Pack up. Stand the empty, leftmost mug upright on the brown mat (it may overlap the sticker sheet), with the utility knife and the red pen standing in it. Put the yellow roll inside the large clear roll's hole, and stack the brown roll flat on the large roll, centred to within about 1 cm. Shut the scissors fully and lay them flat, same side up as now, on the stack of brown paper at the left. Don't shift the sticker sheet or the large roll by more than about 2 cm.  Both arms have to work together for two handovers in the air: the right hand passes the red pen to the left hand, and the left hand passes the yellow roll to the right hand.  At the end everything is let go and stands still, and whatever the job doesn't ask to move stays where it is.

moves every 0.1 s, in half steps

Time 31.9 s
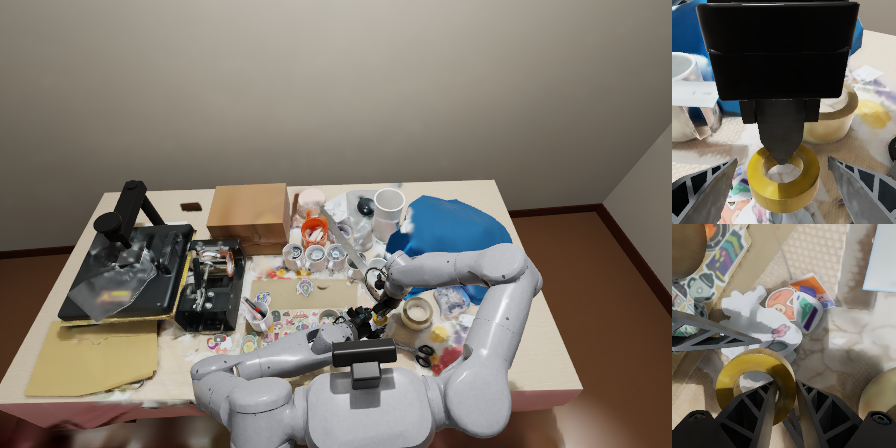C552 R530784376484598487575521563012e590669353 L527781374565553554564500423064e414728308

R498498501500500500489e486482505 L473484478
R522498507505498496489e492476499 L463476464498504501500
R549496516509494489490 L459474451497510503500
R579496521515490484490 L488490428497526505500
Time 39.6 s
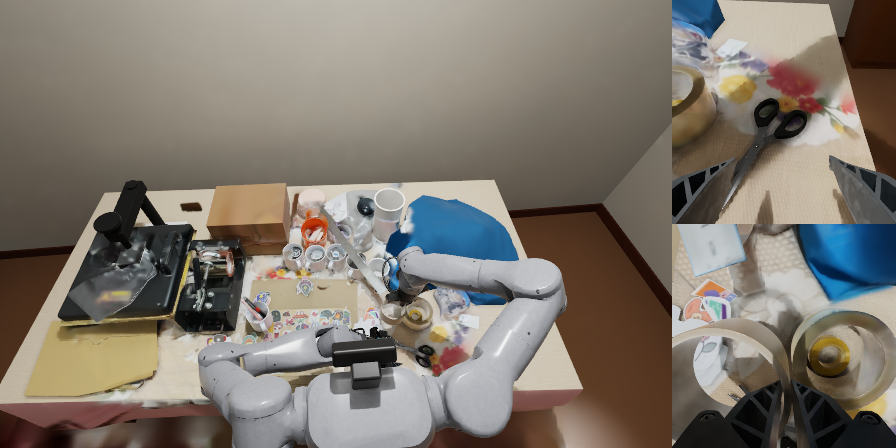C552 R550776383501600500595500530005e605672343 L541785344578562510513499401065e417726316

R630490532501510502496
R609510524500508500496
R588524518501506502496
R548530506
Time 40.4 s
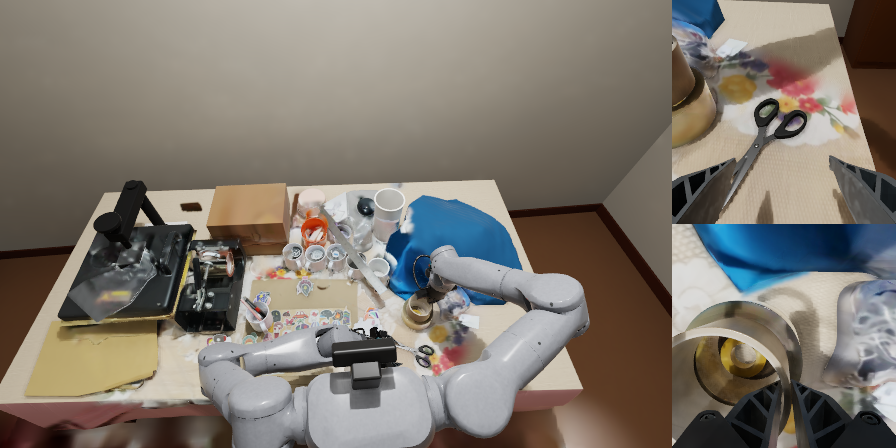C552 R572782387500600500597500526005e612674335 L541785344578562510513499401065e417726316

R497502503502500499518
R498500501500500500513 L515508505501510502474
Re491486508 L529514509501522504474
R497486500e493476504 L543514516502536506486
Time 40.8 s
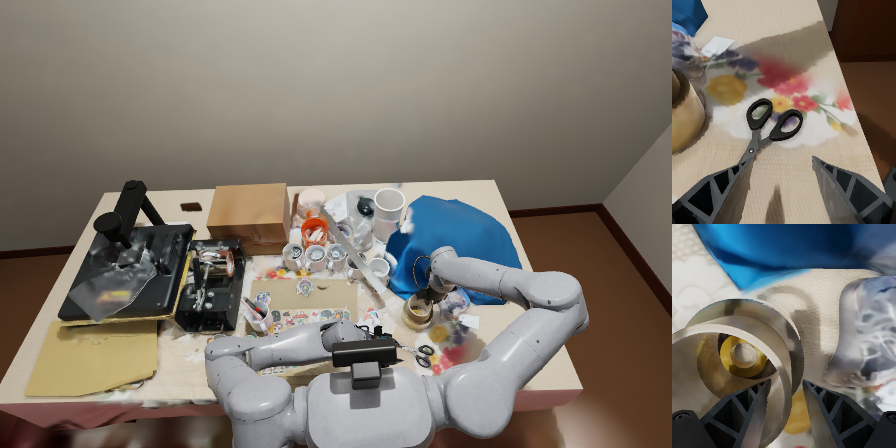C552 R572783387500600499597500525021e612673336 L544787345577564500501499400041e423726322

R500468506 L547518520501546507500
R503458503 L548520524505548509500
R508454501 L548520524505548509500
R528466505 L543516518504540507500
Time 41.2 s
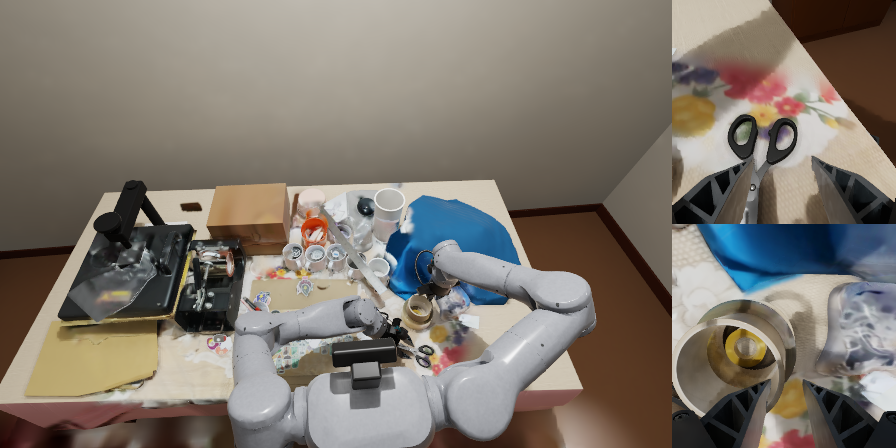C552 R573775387500600500596500527021e613669333 L553791348569568475468499405040e439722336

R549482507e511482479 L540516521505528506500
R556508506e505486488 L525510510503514503500e546500510
R555520508 L511504504
R531516502 L504498502
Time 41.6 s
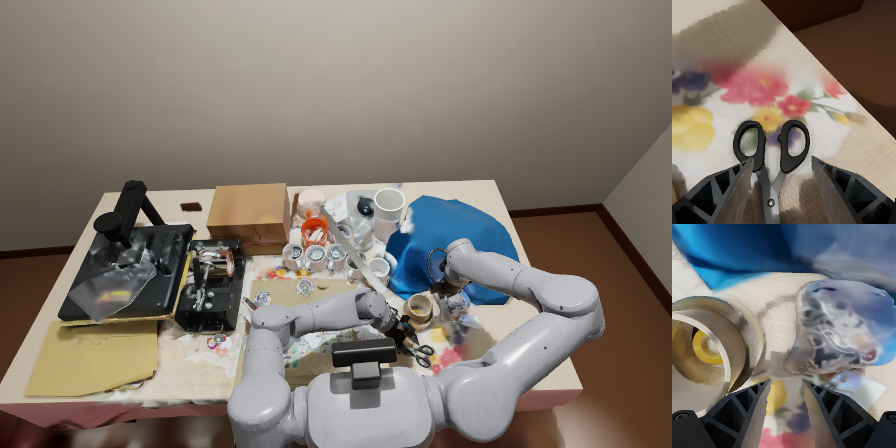C552 R583776389500600501596500526021e615668331 L556794349565570470459499409040e448721339

R510508496 L504496502
L504496502
L504496502
L503496500
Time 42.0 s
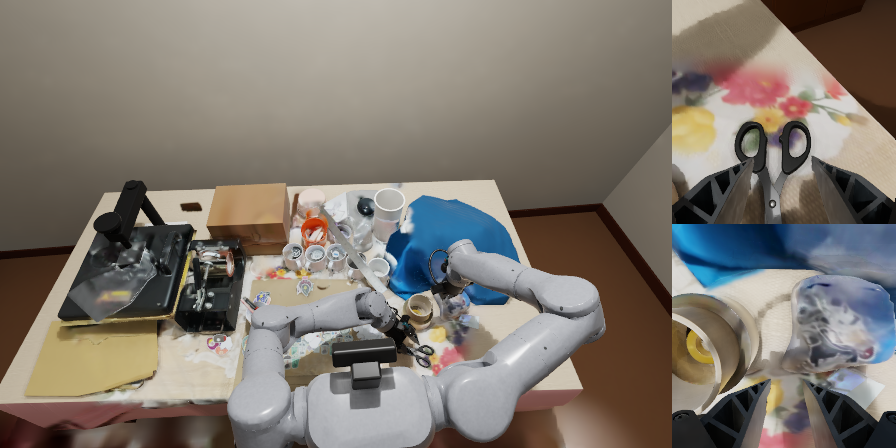C552 R584777389500600500597500526021e615668331 L557793350565570470459499409040e448721339

hold
hold
hold
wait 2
L511514501
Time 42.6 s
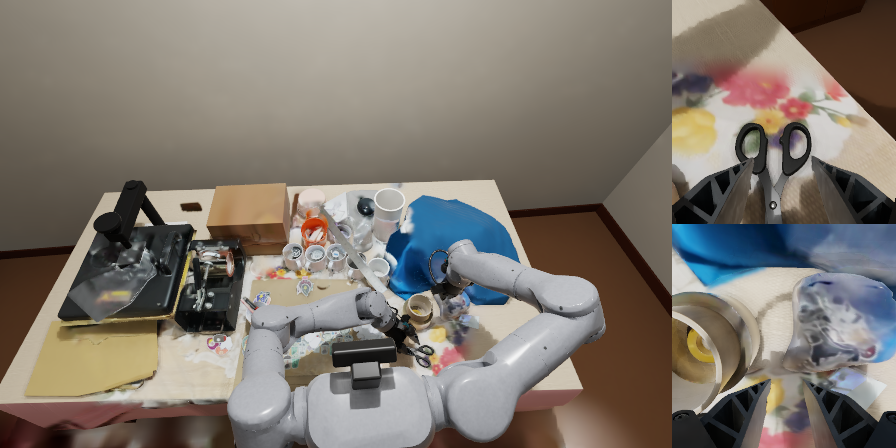C552 R584777388500600500597500526022e615668331 L557793350565570470459499409040e449721339

L523528501502502499500
L532536491
L532542482
L525536480
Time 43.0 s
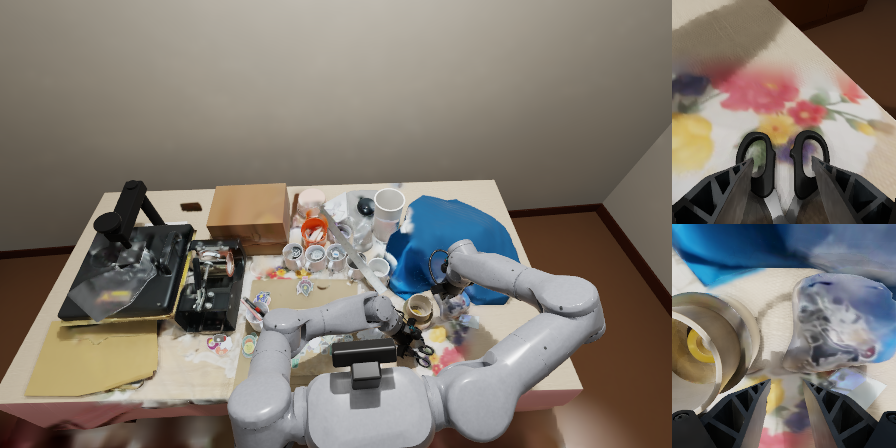C552 R584777388500600500597500526022e615668331 L563799349566569470459500409040e456724338

L518528484
L508516491500500503460
L502510493500500503460
L497506497501500502475
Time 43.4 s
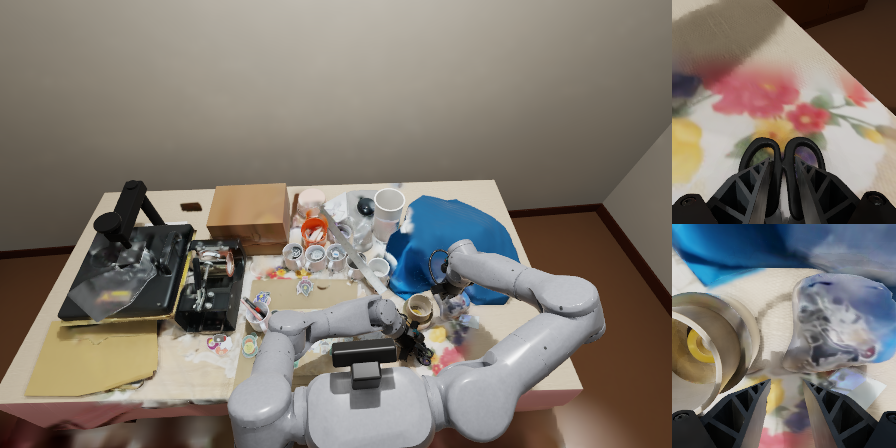C552 R584777388500600500597500526022e615668331 L565802348566569470459500409017e458725337

L497506497500502500483
L497506497498502501483
L497506497498500501483
L496506498
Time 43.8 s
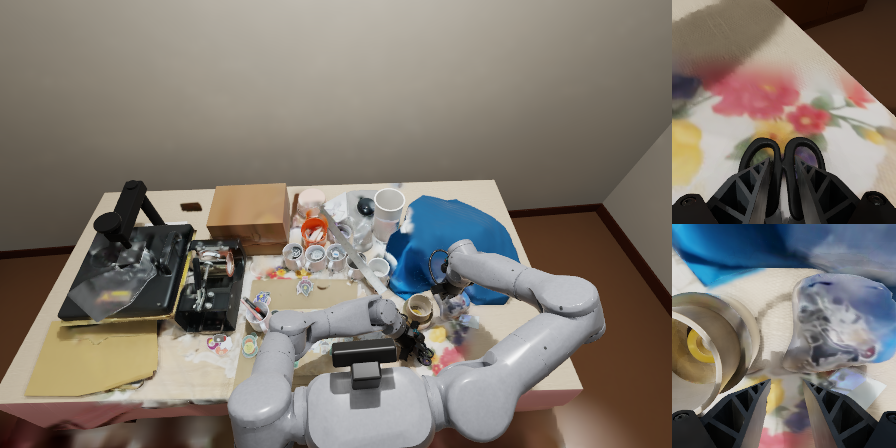C552 R584777388500600500597500526022e615668331 L566802347566569470459500409017e459725337

L496506498
L496506498
L496504498
L496490498
L494476500
L470468505502492499490
L447466509502486499490
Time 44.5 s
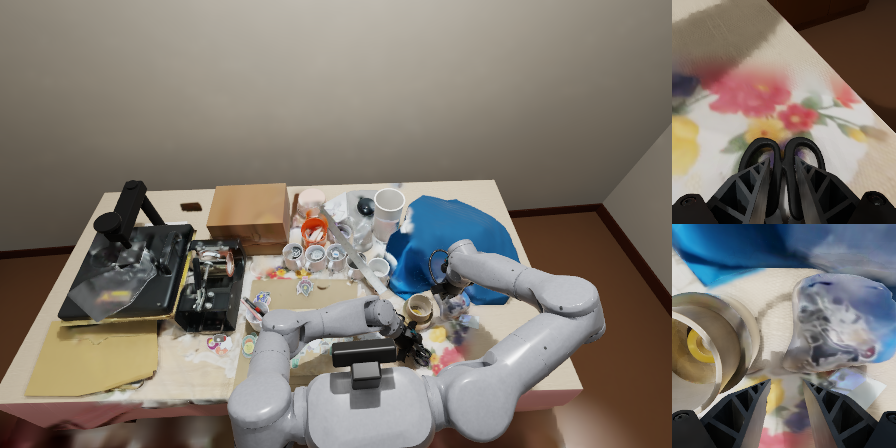C552 R584777388500600500597500526022e615668331 L561799346566570472461499408017e451724337

L406474514502476499490
L384476517500468497490
L370488513499464498490
L370490513500462497490e371498411
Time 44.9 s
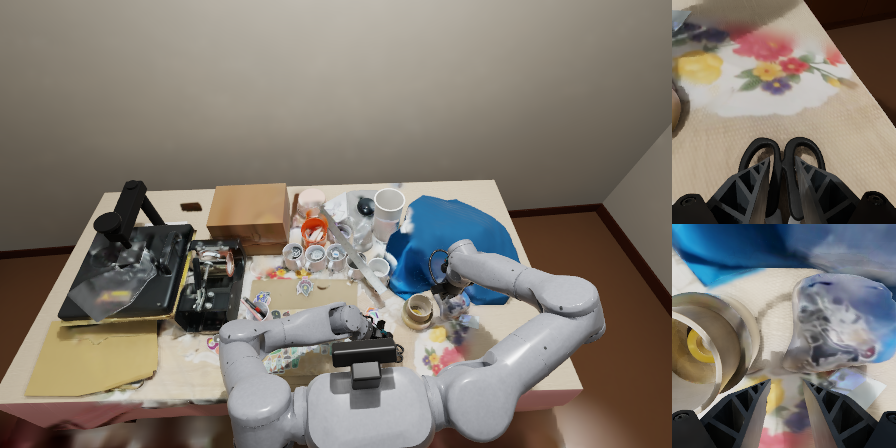C552 R584777388500600500597500526022e615668331 L537796349570570488483500401017e426722327

L369492511500460497490e381494397
L368496510500458500490
L368496510500456500490
L368496510502456499490
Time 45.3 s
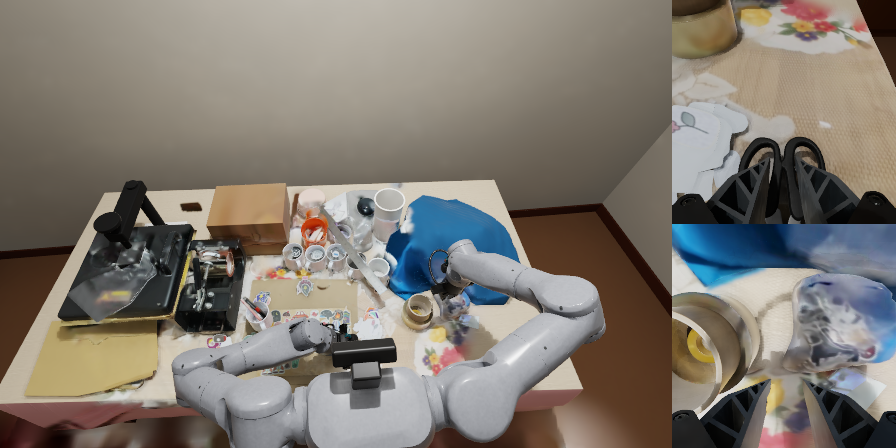C552 R584777388500600500597500526022e615668331 L510796350571570510513500401017e405717307

L366498508500456500490
L366498508500454500490e444446403
L366496508502452499490e455442409
L365498504500452500490
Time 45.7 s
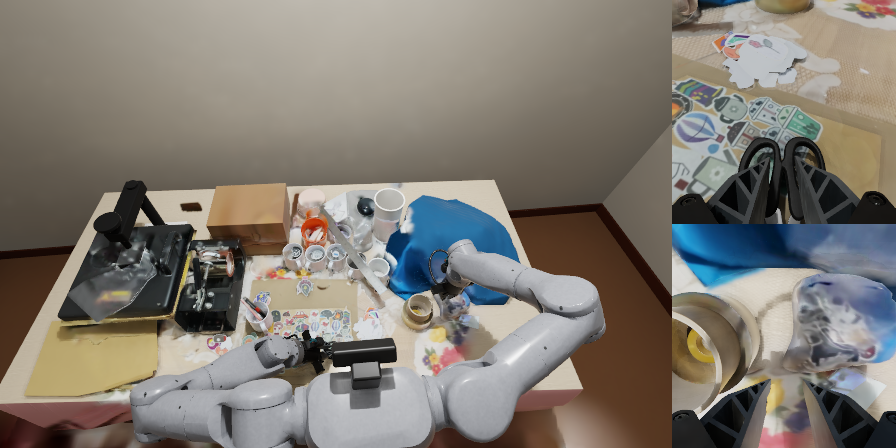C552 R584777388500600500597500526022e615668331 L483797351564570532546499411017e394706289

L364500503500452503490
L365496504501452502490
L365496501501452502490
L362496501501452502490
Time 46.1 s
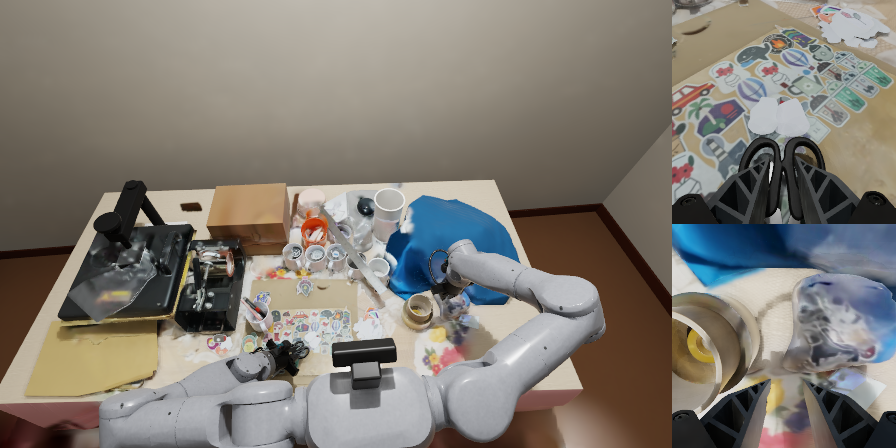C552 R584777388500600500597500526022e615668331 L455796352548569553574500433017e389692280

L364498497500452500490
L363500495498452501490
L366498496500452503490
L367496497500452503490
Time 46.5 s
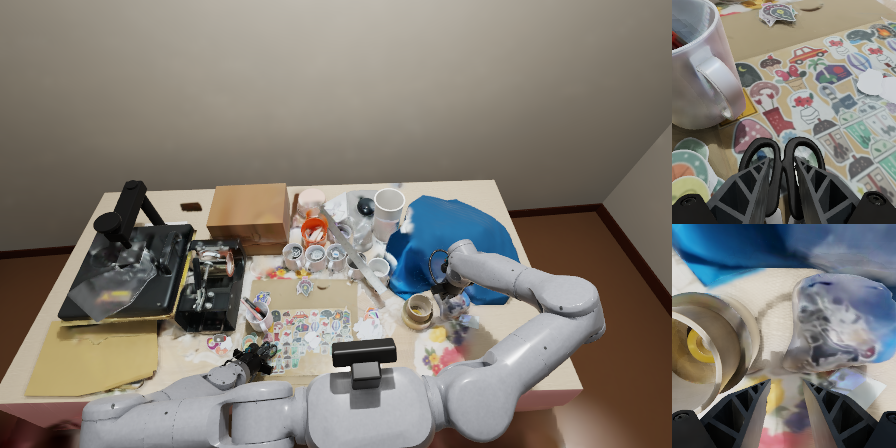C552 R584777388500600500597500526022e615668331 L427796351526570567593499464017e388682277

L366496496498454501490
L365494498501454502490
L364492500501454502490
L367492500501454502490
